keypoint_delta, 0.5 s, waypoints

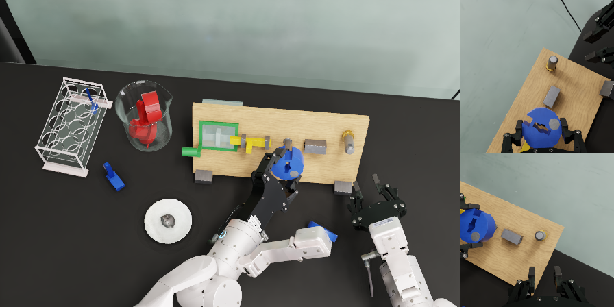R 230 896 376, -21 10 97, 92 -32 23, 26. L 93 890 408, 51 15 85, 47 78 -41, 54. Camera 1007, 0 90 44, 100 0 0

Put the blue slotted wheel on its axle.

R500500500496502499505499501 L501498503494490505504508494
